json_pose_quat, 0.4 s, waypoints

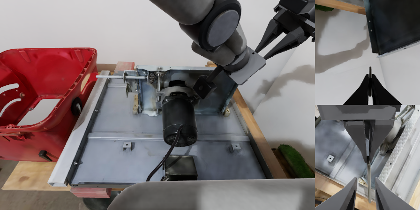R 421 -205 443, -6 55 -84, 86 46 23, 24. L 411 -161 406, 51 -59 -62, 84 50 22, 4. Base. Camera 62 63 629, 70 -1 -71, -2 -100 0
{"right": {"position": [0.421, -0.205, 0.443], "rotation": [0.168, -0.465, -0.837, -0.233], "gripper": 0.024}, "left": {"position": [0.411, -0.161, 0.406], "rotation": [0.417, 0.486, 0.758, -0.124], "gripper": 0.004}, "base": [0.000, 0.000, 0.000]}

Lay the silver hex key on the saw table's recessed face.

{"right": {"position": [0.421, -0.205, 0.442], "rotation": [0.168, -0.466, -0.837, -0.233]}, "left": {"position": [0.409, -0.169, 0.398], "rotation": [0.419, 0.504, 0.746, -0.123], "gripper": 0.000}}
